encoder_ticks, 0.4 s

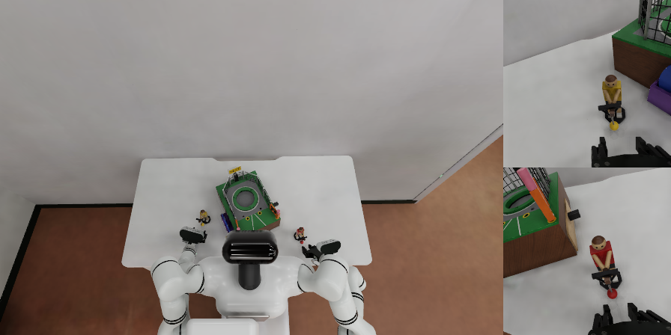R joints -40 105 -97 -96 -101 -48 121, 192 -258 48, 54 38 -75, 30 -92 -25, 29. L joints 46 -125 112 110 164 32 213, 270 259 70, 68 -1 -74, -24 -95 -22, 47. Camera -129 -25 1441, 48 2 -88, -1 -100 -2
1595,3245,944,957,898,1505,3420,29,2571,629,3320,3300,3914,2415,4475,47

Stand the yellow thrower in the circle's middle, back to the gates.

1595,3245,944,957,898,1505,3420,29,2115,592,3120,3451,4042,3108,4264,47
